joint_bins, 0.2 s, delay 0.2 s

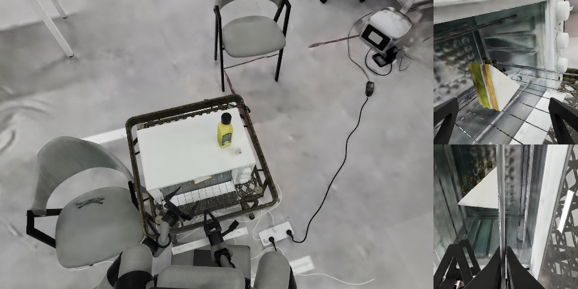R joints 41 35 -38 -111 85 -21 -32, 274 23 118, 92 40 1, 1 2 -100, 5. L joints 41 52 -14 -125 -1 -28 3, 322 102 192, 85 -53 0, -51 -83 -21, 89. Camera 61 -28 1296, 41 2 -91, 7 -100 0

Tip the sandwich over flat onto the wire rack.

126 132 124 128 131 123 127 0 131 119 131 128 124 131 124 254
